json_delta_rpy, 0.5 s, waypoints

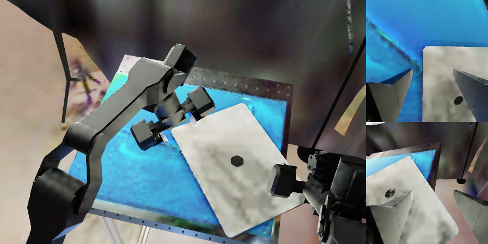R 617 65 56, 58 61 -54, 59 -77 -25, 69. L 535 336 54, 28 -3 -96, 88 -41 26, 69. Camera 146 2 762, 47 39 -79, 63 -78 -1

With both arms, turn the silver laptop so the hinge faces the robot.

{"right": {"position": {"x": 0.6, "y": -2.0, "z": -0.3}, "rotation": {"roll": -0.5, "pitch": -0.4, "yaw": -0.1}}, "left": {"position": {"x": -0.6, "y": 3.9, "z": -0.5}, "rotation": {"roll": 0.4, "pitch": -0.1, "yaw": 0.2}, "grip": 0.79}}
